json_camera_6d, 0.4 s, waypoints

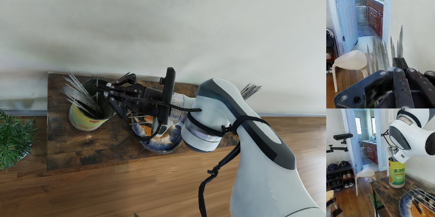R -162 -52 490, -94 -24 -24, 15 -93 35, 3. Camera 769, 49 -23 -84
{"arm": {"position": [-0.162, -0.052, 0.490], "rotation": [0.304, -0.291, -0.907, 0.152, -0.925, 0.348], "gripper": 0.003}}

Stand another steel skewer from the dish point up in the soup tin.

{"arm": {"position": [-0.164, -0.054, 0.489], "rotation": [0.296, -0.298, -0.907, 0.147, -0.925, 0.351], "gripper": 0.000}}
